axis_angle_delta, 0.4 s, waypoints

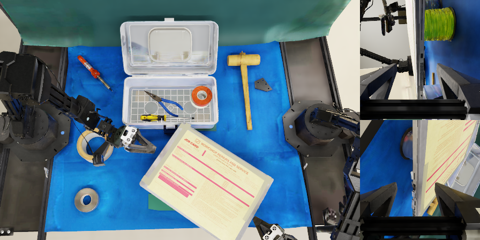R -305 -229 109, 63 54 -56, 30 49 82, 52. L -81 82 101, -42 -90 -14, 8 12 -99, 51. Camera -299 6 1001, 33 -1 -94, -2 -100 1

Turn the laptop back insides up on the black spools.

right position: -0.5 0.4 0.9; rotation: 0.68 0.69 0.23 2.3; gripper: 5.2
left position: 0.2 0.2 -0.6; rotation: 0.85 0.28 0.44 1.0; gripper: 5.2
